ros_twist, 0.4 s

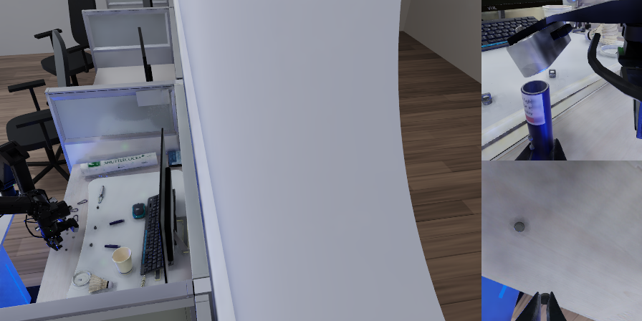R 305 -111 60, -1 -1 -100, 52 -86 0, 7. L 329 -16 80, 71 -70 -9, -70 -72 1, 12. Camera 874 -1278 1305, 13 79 -60, 99 -16 0

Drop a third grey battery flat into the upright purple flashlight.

right_twist: {linear: {x: 0.046, y: 0.126, z: 0.180}, angular: {x: 0.00, y: 0.00, z: 0.00}}
right_gripper: {position: 0.000}
left_twist: {linear: {x: 0.000, y: 0.000, z: 0.000}, angular: {x: 0.00, y: 0.00, z: 0.00}}
left_gripper: {position: 0.000}
